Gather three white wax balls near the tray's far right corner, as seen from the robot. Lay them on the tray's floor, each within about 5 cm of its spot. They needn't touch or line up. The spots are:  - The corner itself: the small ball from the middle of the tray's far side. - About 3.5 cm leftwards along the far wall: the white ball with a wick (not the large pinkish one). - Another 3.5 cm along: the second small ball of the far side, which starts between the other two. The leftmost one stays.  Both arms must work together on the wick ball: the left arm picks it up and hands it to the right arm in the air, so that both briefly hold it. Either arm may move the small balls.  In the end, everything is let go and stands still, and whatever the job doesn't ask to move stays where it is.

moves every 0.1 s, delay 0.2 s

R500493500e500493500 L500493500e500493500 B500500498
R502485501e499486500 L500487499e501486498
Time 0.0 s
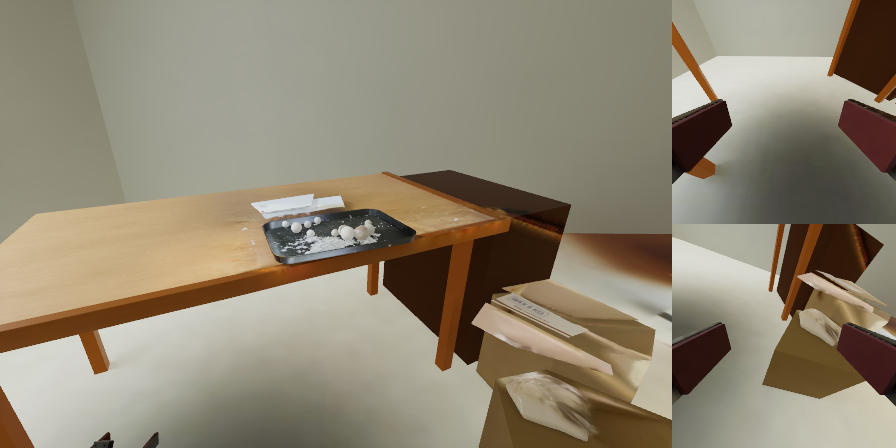C522 R606666338501536593596472510092e625646193 L397662359501535594600499499092e393658215 E500523

R503481501e499482500 L500483499e501482498
R502481501e500482500 L501482499e501482499
R501481501e500482501 L501482499e501482499
R501481501e500482500 L500482499e501482499
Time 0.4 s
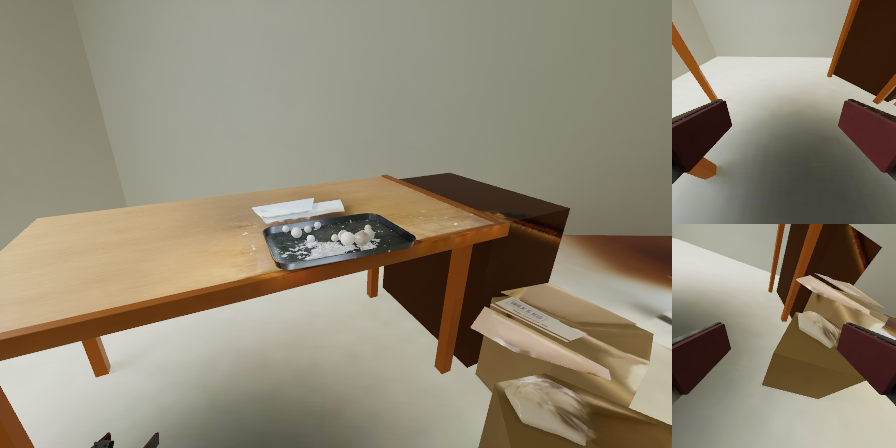C522 R606666338501536593596473510092e625647193 L397662359501535594600499499092e393659215 E500523

R502481500e499482500 L500482499e501482499
R502481500e499482500 L500482499e501482499
R502481501e500482501 L500482499e500482499
R501481501e500482501 L500483499e500482499
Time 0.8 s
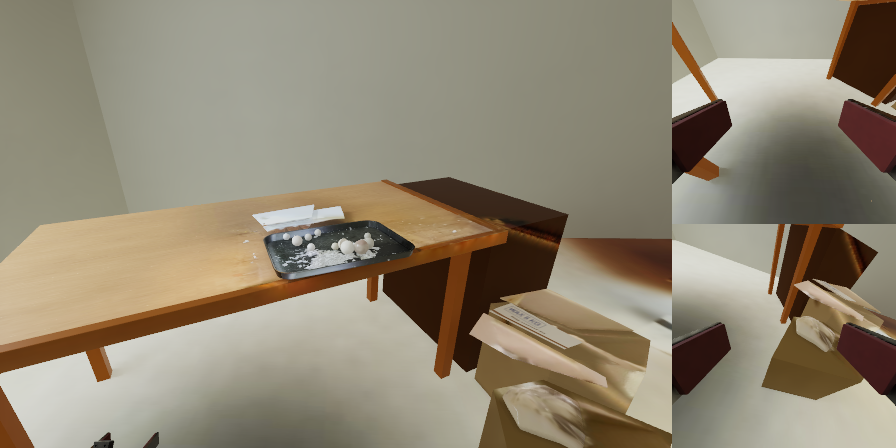C522 R606666338501536593596473510092e625647193 L397662359501535594600499499092e393659215 E500523

R501481501e499482501 L500483499e501482499
R502481501e499482500 L500482499e501482499
R502481501e500482500 L501482499e501482499
R501481501e500482500 L501483499e501482499
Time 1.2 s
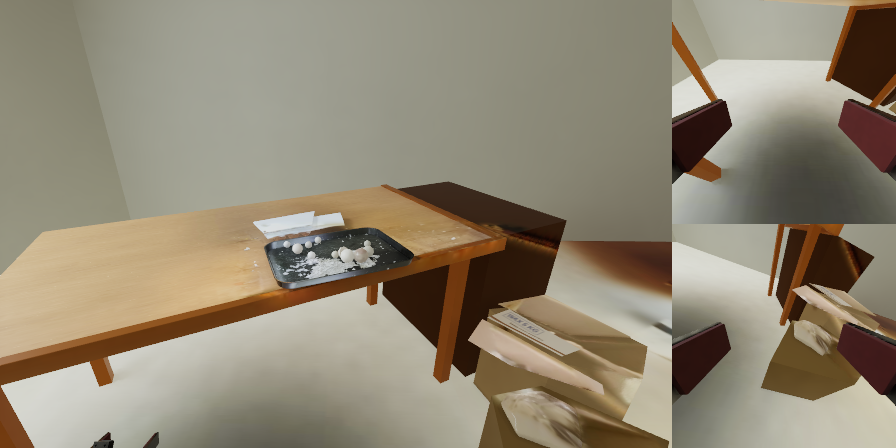C522 R606666338501536593596473510092e625647193 L397662359501535594600499499092e393659215 E500523

R501480500e499482500 L500482499e501482499
R502481500e499482500 L500482499e501482499
R502481501e500482500 L500482499e501482499
R502481501e500482501 L500483500e500482499
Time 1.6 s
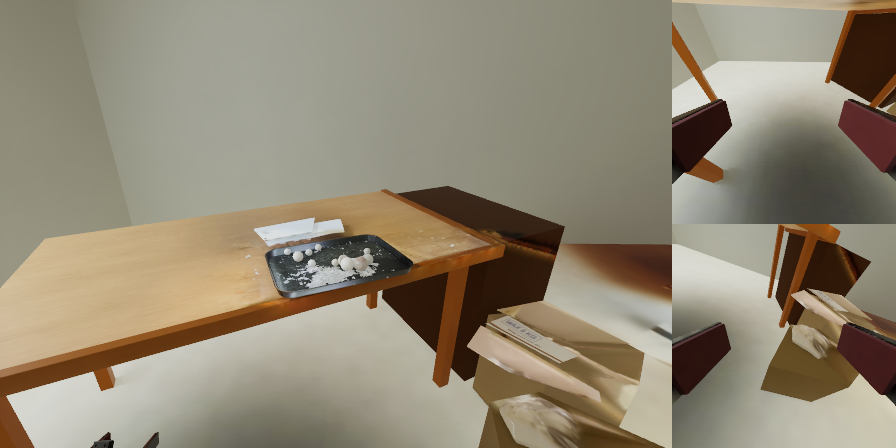C522 R606666338501536593596473510092e625647193 L397662359501535594600499499092e393659215 E500523

R502481501e500482500 L500483500e500482499
R501481501e499482500 L501482499e501482499
R501481500e499482500 L501482499e501482499
R502481500e500482500 L500482499e501482499
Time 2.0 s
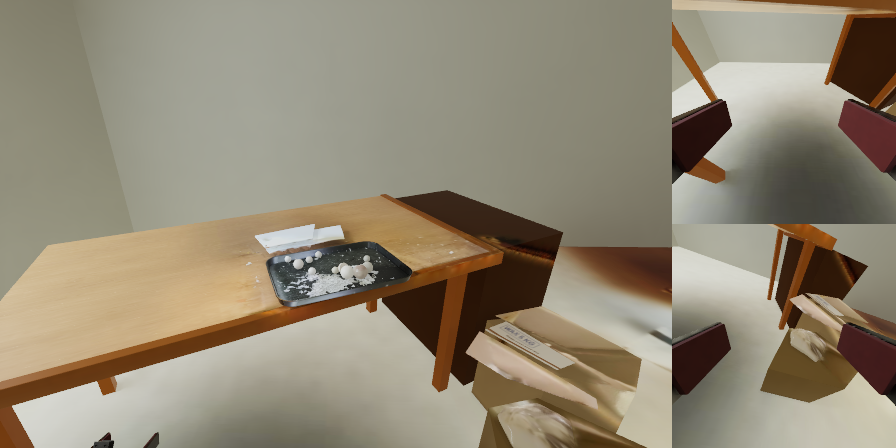C522 R606666338501536593596473510092e625647193 L397662359501535594600499499092e393659215 E500523

R502481501e500482500 L500482499e501482499
R502481501e500482501 L500482499e501482499
R501481501e500482500 L500482499e501482499
R501481501e499482500 L500483499e500482499
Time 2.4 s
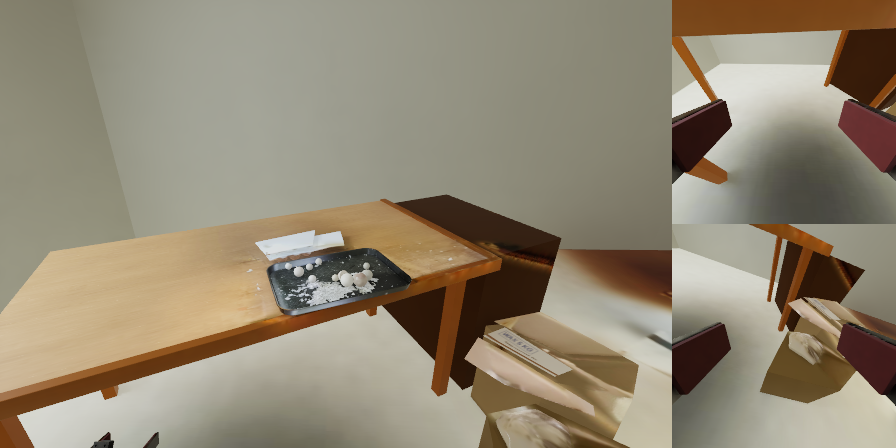C522 R606666338501536593596473510092e625647193 L397662359501535594600499499092e393659215 E500523

R502481501e499482500 L501483499e500482499
R502481501e500482500 L500482499e501482499
R501481500e500482500 L500482499e501482499
R501481500e499482500 L500482499e501482499
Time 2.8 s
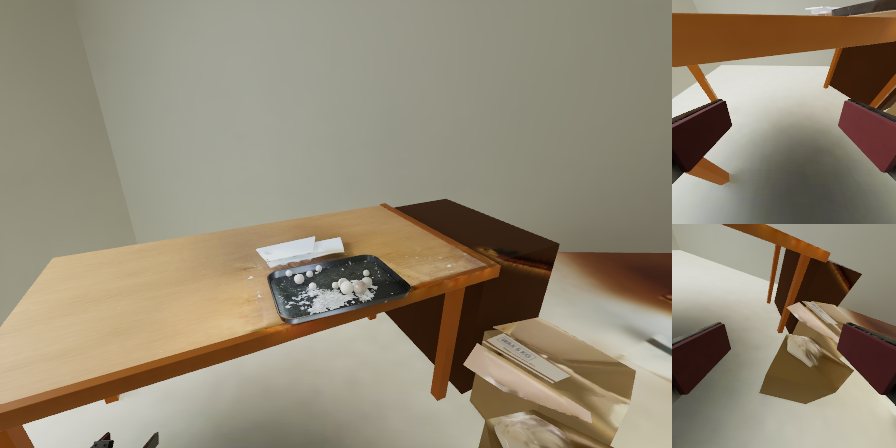C522 R606666338501536593596473510092e625647193 L397662359501535594600499499092e393659215 E500523

R502482501e499482500 L500483499e501482499
R502481501e500482501 L500483499e501482499
R502481501e500482500 L500482499e500482499
R501481501e499482500 L501482500e500482499
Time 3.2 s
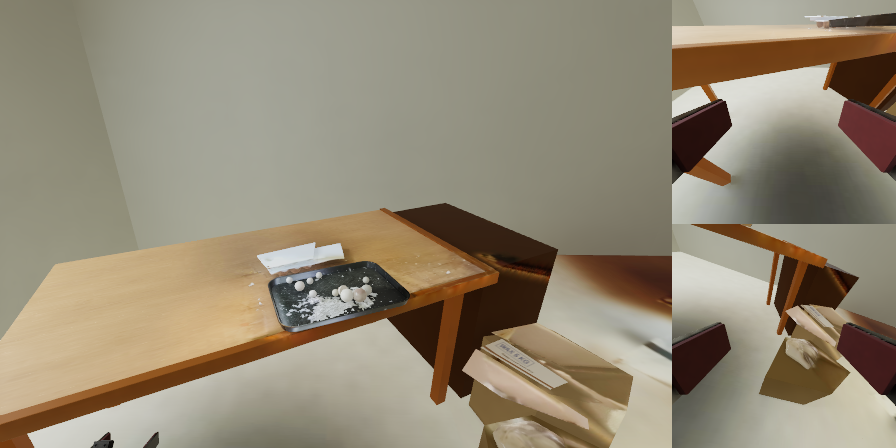C522 R606666338501536593596473510092e625647193 L397662359501535594600499499092e393659215 E500523

R501481501e499482500 L501482500e501482499
R502481500e500482500 L500482499e501482499
R502481500e500482500 L500482499e501482499
R501481501e500482500 L500483499e501482499
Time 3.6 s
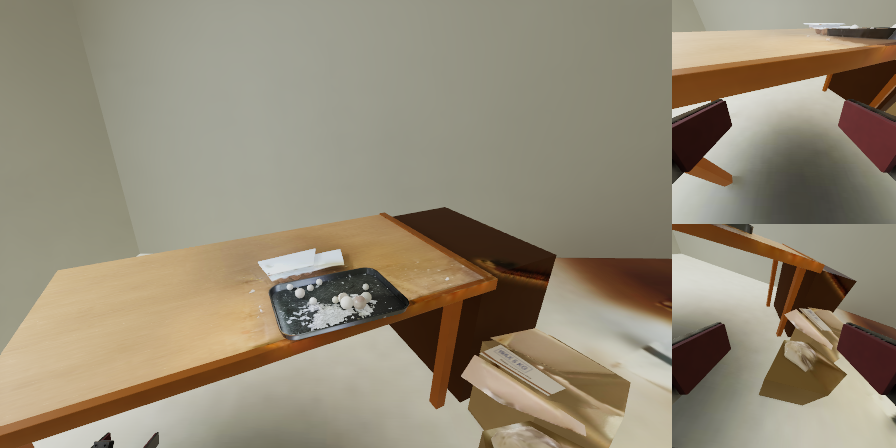C522 R606666338501536593596473510092e625647193 L397662359501535594600499499092e393659215 E500523

R501481501e499482501 L500483499e501481499
R502481501e499482500 L500482499e500482499
R502481501e500482500 L500482499e500482499
R501481500e500482500 L501482499e501482499
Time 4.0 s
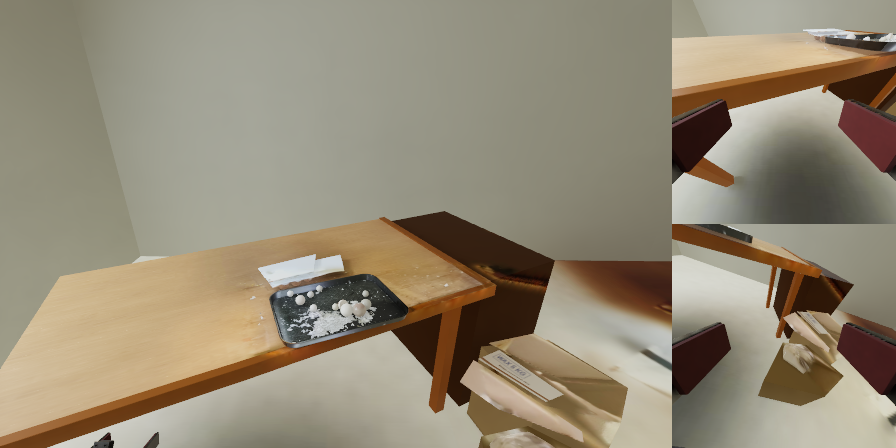C522 R606666338501536593596473510092e625647193 L397662359501535594600499499092e393659215 E500523

R501481500e500482500 L500482499e501482499
R502481501e499482500 L500483499e501482499
R502481501e499482501 L500483499e501482499
R501481501e500482500 L500482499e501482499
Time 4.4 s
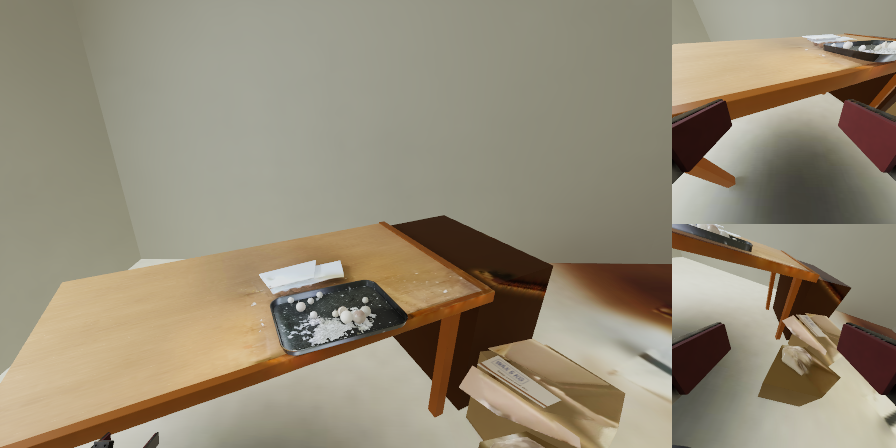C522 R606666338501536593596473510092e625647193 L397662359501535594600499499092e393659215 E500523

R501481501e500482500 L500482499e501482499
R502485501e500486500 L500486500e501486499
R502492500e499493500 L501493500e500493500
R501497501e499497500 L501499499e501496498
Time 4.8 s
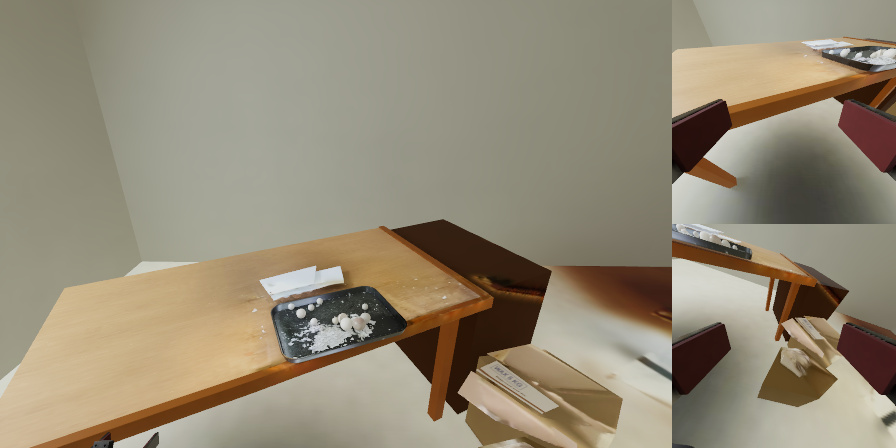C522 R606666338501536593596472510092e625648193 L397662359501535594600499499092e393660215 E500523

R501499501e499497500 Le501496497
R502499501e499497500 Le501496498
R502498501e499497500 Le501496498
R501498500
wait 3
E500637
E500637
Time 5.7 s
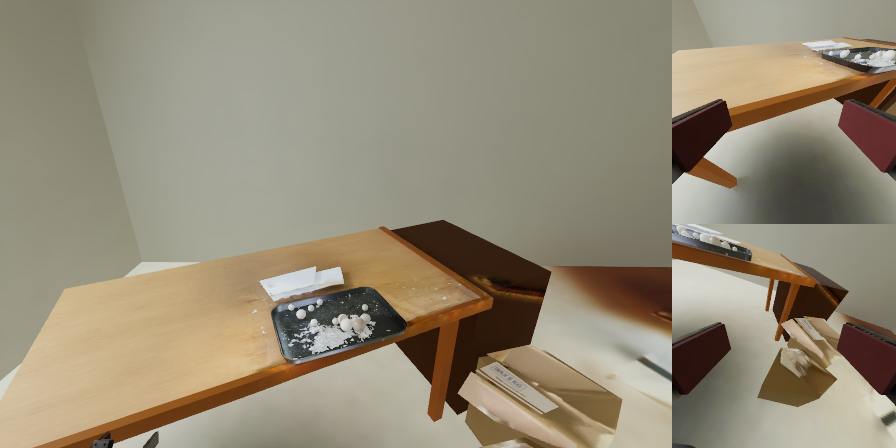C522 R606665338501536593596473510092e625647193 L397662359501535594600499499092e393659215 E500529

E500595
E500528
hold
hold
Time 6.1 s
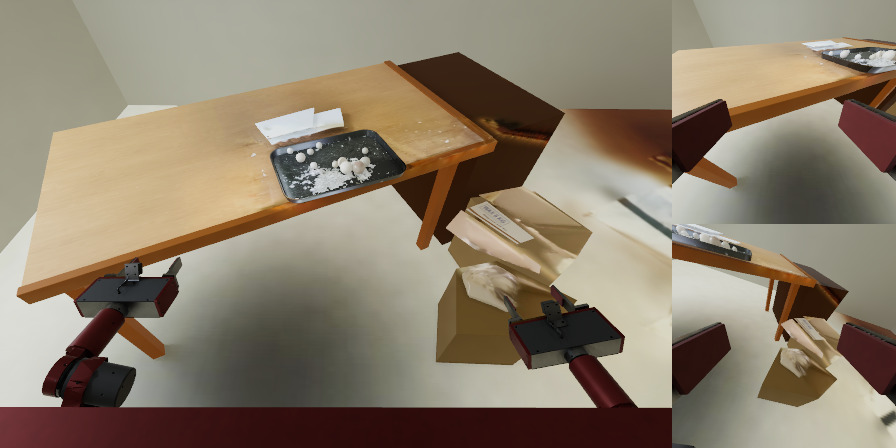C549 R606658335501536593596473510092e625641190 L397655356501535594600499499092e393653212 E500550

B505500501
B510499503
B515498504
B518498504
B519497505
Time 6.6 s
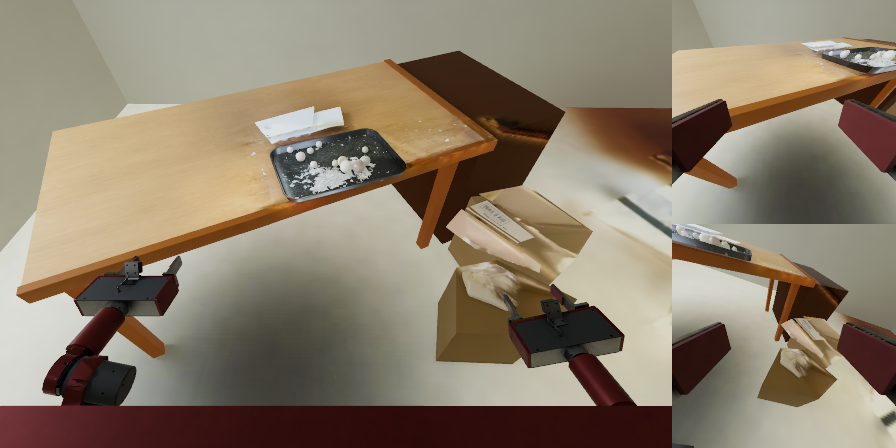C549 R606658335501536593596473510092e625641190 L397655356501535594600499499092e393653212 E500550

B519497505
B519497505
B519497505
B519497505
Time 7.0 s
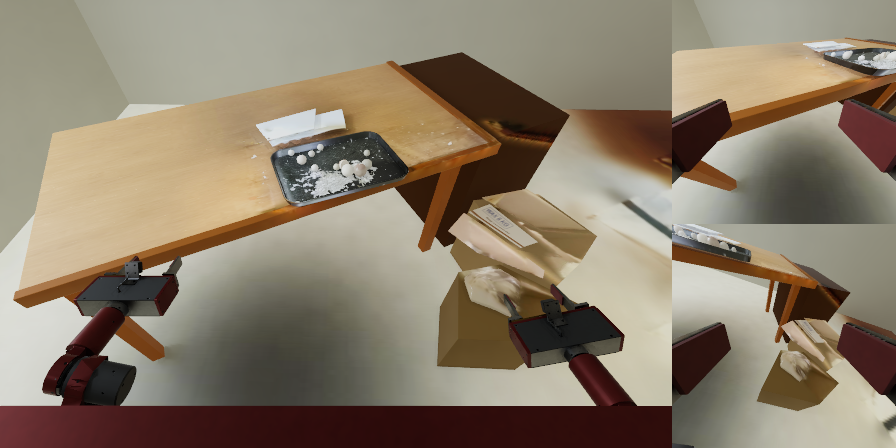C549 R606658335501536593596473510092e625641190 L397655356501535594600499499092e393653212 E500550

B519497505
B519496505
B519496505
B519496505
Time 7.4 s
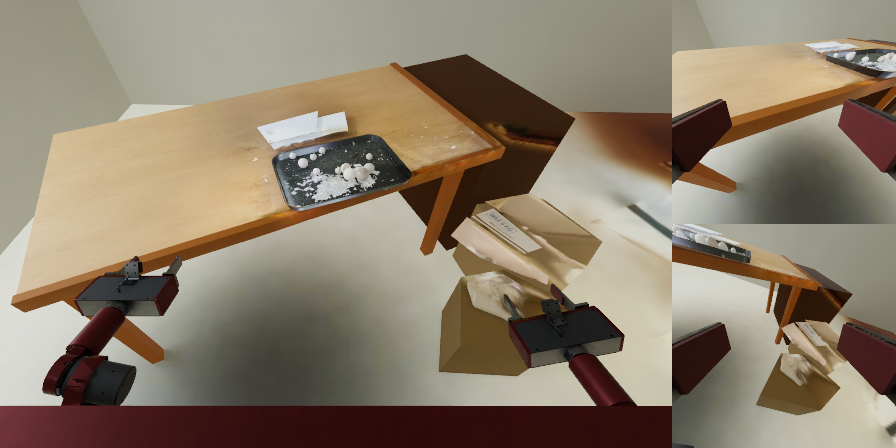C549 R606658335501536593596473510092e625641190 L397655356501535594600499499092e393653212 E500550

B519497505
B519497505
B519497505
B519497505
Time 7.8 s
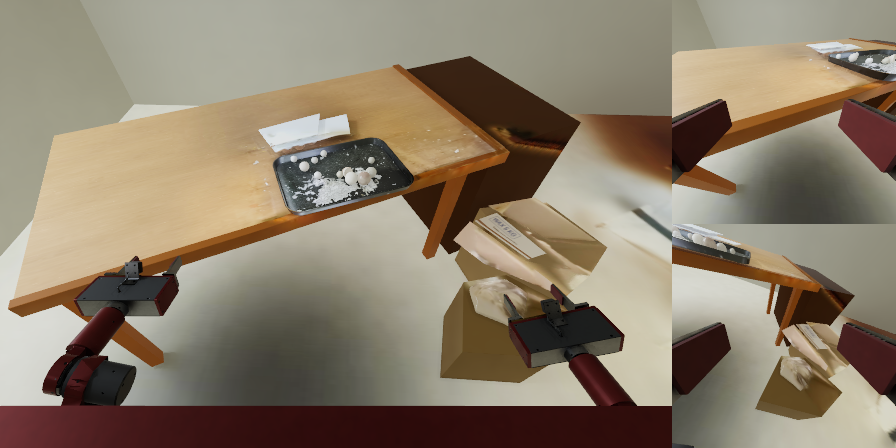C549 R606658335501536593596473510092e625641190 L397655356501535594600499499092e393653212 E500550

B519497505
B519497505
B519497505
B519497505
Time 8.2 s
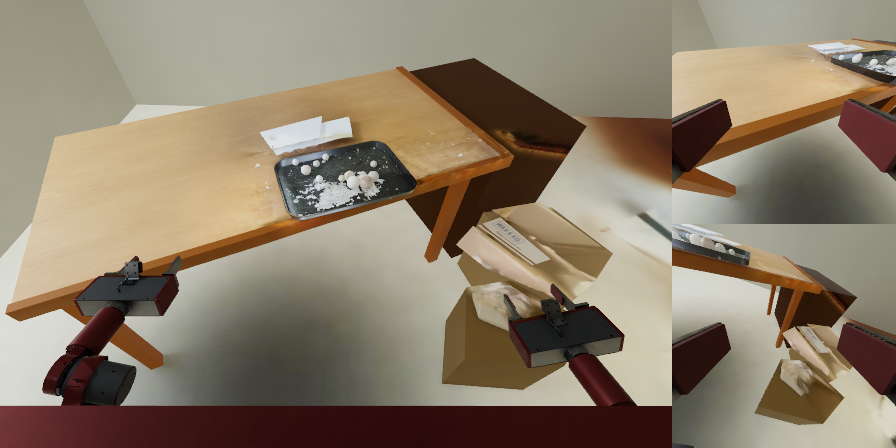C549 R606658335501536593596473510092e625641190 L397655356501535594600499499092e393653212 E500550

B519496505
B519496505
B519496505
B519497506
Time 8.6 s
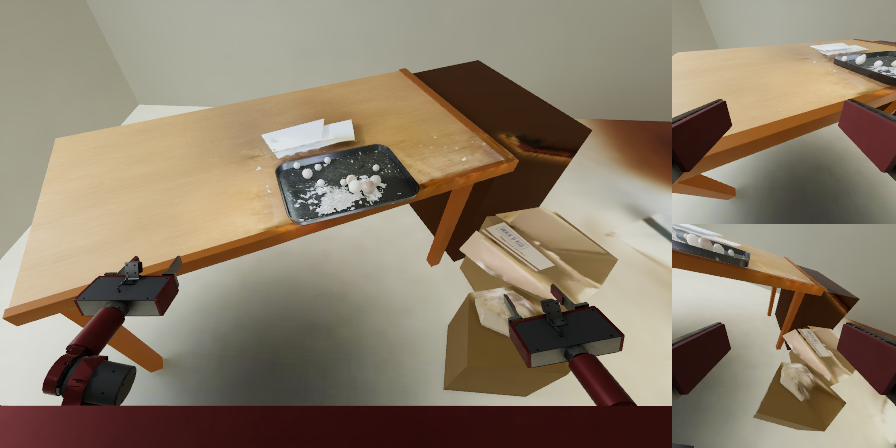C549 R606658335501536593596473510092e625641190 L397655356501535594600499499092e393653212 E500550

B519497505
B519497505
B519497505
B519497505
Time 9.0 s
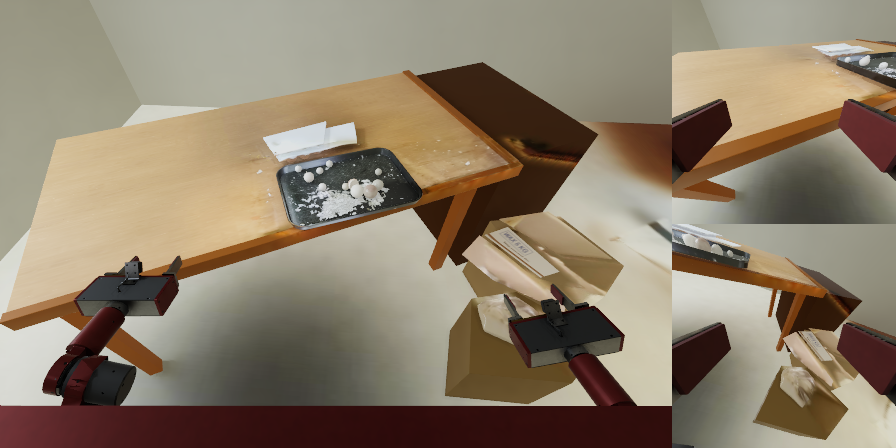C549 R606658335501536593596473510092e625641190 L397655356501535594600499499092e393653212 E500550

B519497506
B519497505
B519496505
B519496505
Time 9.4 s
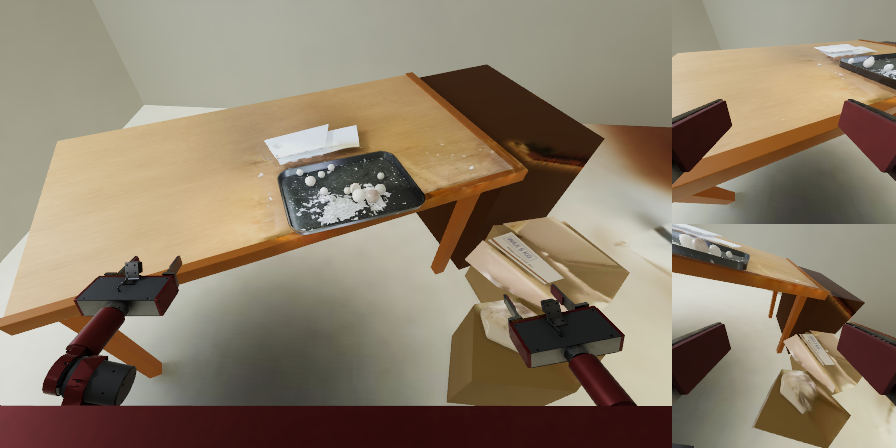C549 R606658335501536593596473510092e625641190 L397655356501535594600499499092e393653212 E500550

B519496505
B519497505
B519497505
B519497505
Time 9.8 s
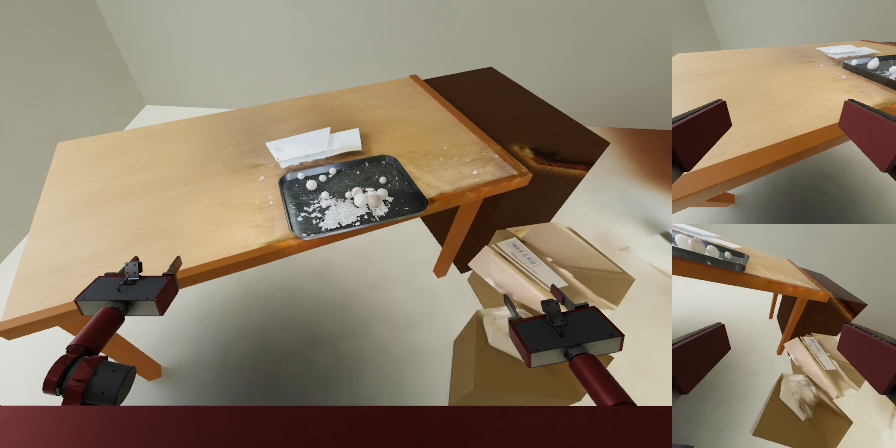C549 R606658335501536593596473510092e625641190 L397655356501535594600499499092e393653212 E500550

B519497505
B519497505
B519497506
B519497506
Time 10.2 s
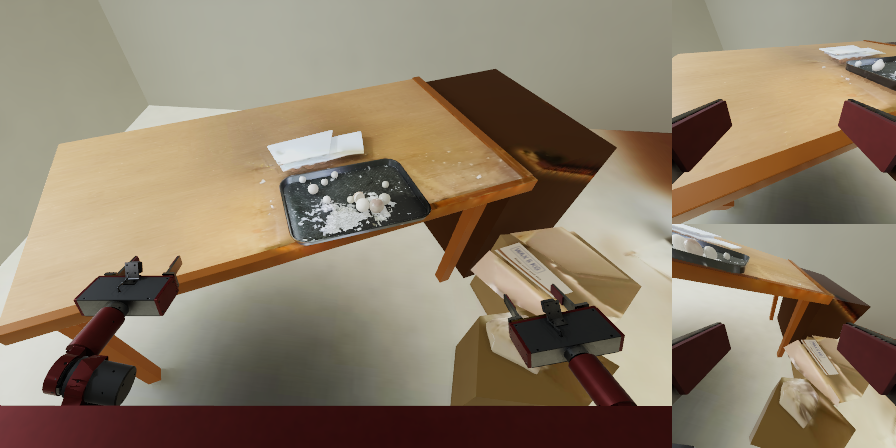C549 R606658335501536593596473510092e625641190 L397655356501535594600499499092e393653212 E500550

B519496505
B519496505
B519496505
B519497505
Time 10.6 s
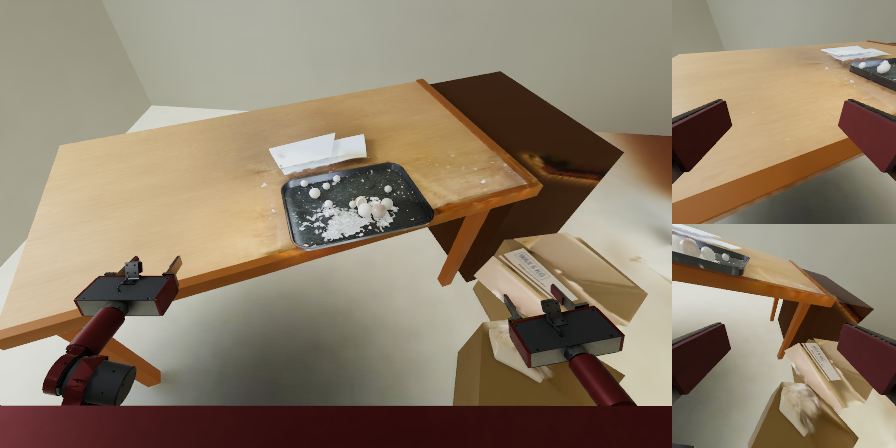C549 R606658335501536593596473510092e625641190 L397655356501535594600499499092e393653212 E500550

B519497505
B519497505
B519497505
B519497505
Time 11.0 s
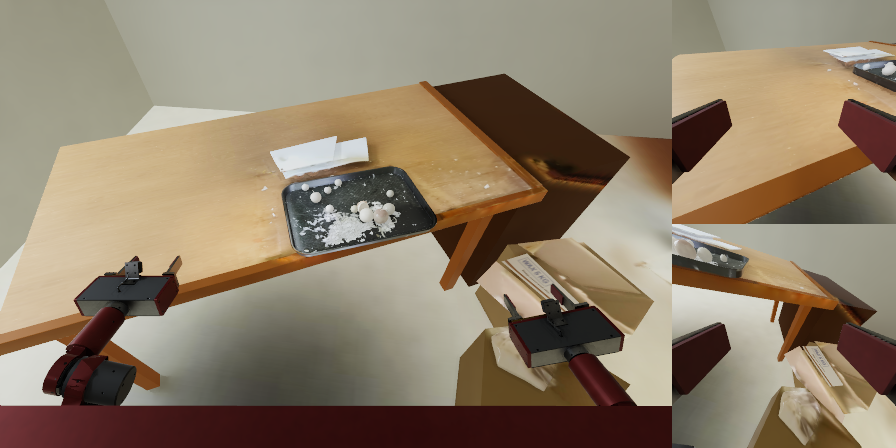C549 R606658335501536593596473510092e625641190 L397655356501535594600499499092e393653212 E500550

B519497505
B519497505
B519496505
B519496505
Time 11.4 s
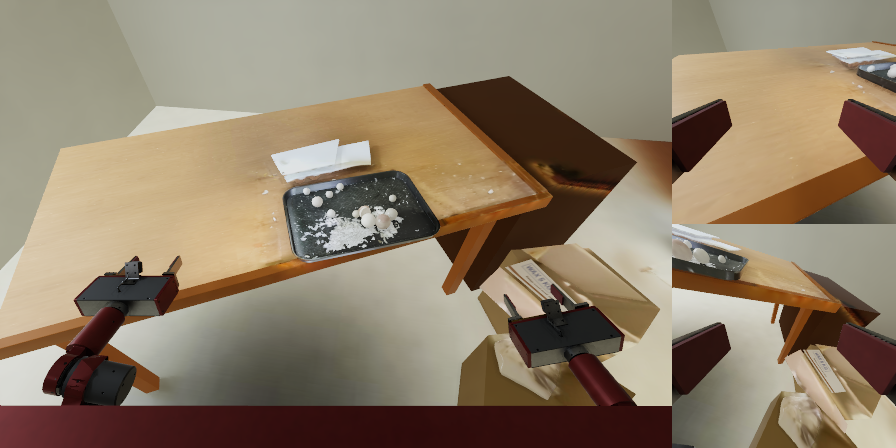C549 R606658335501536593596473510092e625641190 L397655356501535594600499499092e393653212 E500550

B519496505
B519497505
B519497506
B519497505
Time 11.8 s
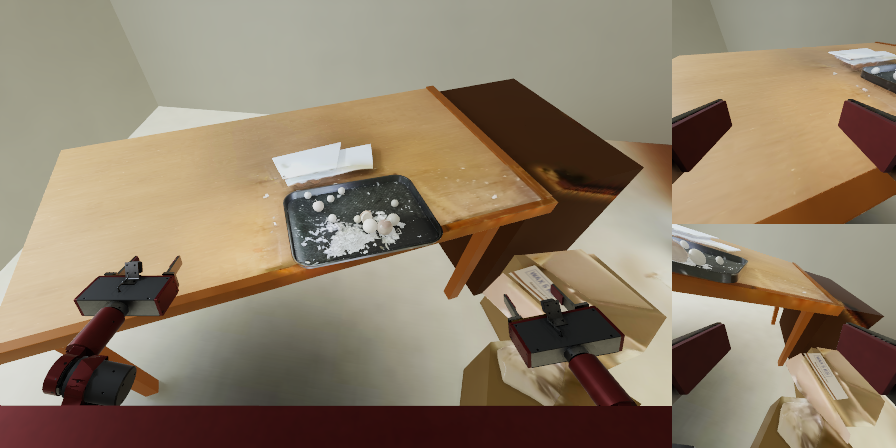C549 R606658335501536593596473510092e625641190 L397655356501535594600499499092e393653212 E500550

B519497505
B519497505
B519497505
B519497505
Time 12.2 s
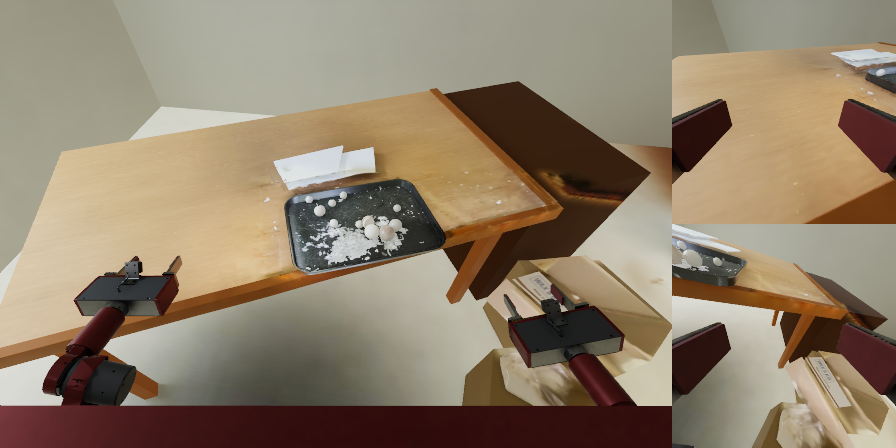C549 R606658335501536593596473510092e625641190 L397655356501535594600499499092e393653212 E500550

B519497505
B519497505
B519497506
B519497506
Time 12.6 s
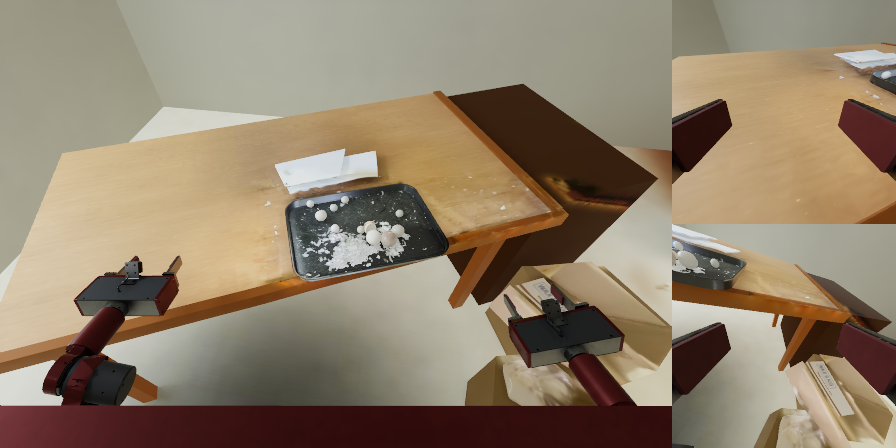C549 R606658335501536593596473510092e625641190 L397655356501535594600499499092e393653212 E500550

B519497505
B519497505
B519497505
B519497505
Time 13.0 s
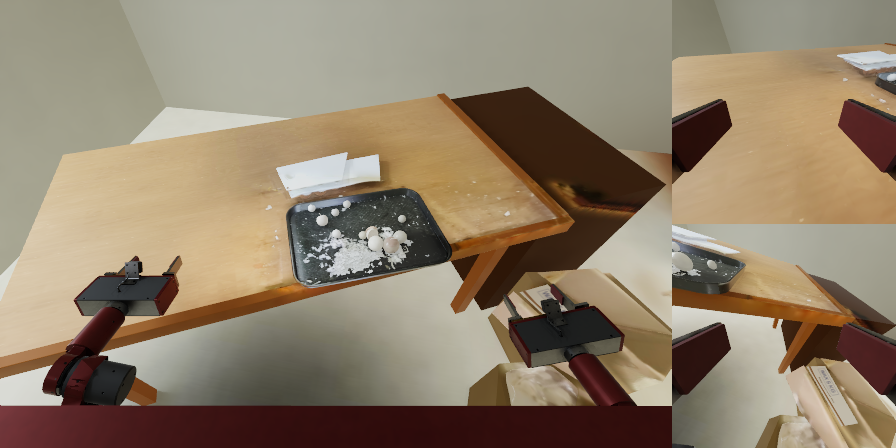C549 R606658335501536593596473510092e625641190 L397655356501535594600499499092e393653212 E500550

B519497505
B519497505
B519497505
B519498505
